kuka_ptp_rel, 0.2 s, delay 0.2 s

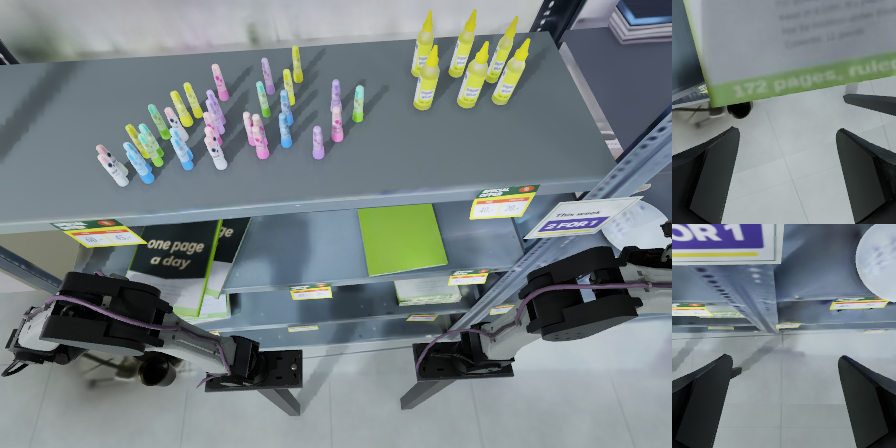R joints -92 93 88 -87 -56 -95, 109 -512 223, 83 -1 -56, 1 -100 3, 87. L joints 84 110 67 -58 42 110, 118 520 25, 65 -21 -73, -35 -94 -4, 79. Camera -171 49 931, 50 -1 -87, -5 -100 -1

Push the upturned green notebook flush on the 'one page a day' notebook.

L: PTP_REL {A1 -2.08, A2 0.20, A3 0.38, A4 1.75, A5 0.42, A6 -2.95}
L: GRIP(79.7)
